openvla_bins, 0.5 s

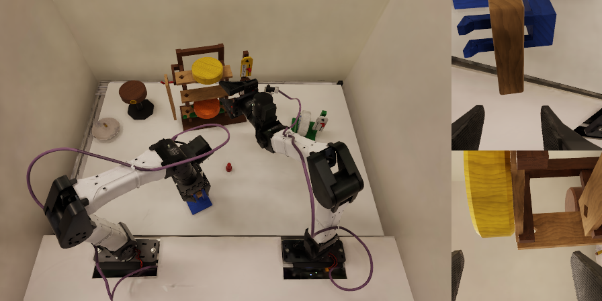R -4 -200 923, -48 -72 51, 4 56 83, 73. L -83 140 862, 13 40 91, 87 -49 9, 39. Camera 964, 1 -50 -86

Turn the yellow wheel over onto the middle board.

126 125 131 128 128 128 222 129 128 127 128 129 128 123
